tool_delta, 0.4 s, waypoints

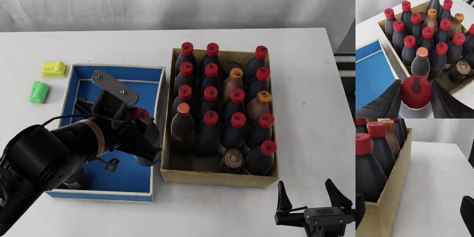R 290 699 190, -4 26 97, 100 -2 5, 100. L -64 513 265, 42 68 60, 81 0 -58, 31. Camera 865, 1 89 46, 100 -1 0

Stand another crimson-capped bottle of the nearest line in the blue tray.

R500500500 L368417514516499485469
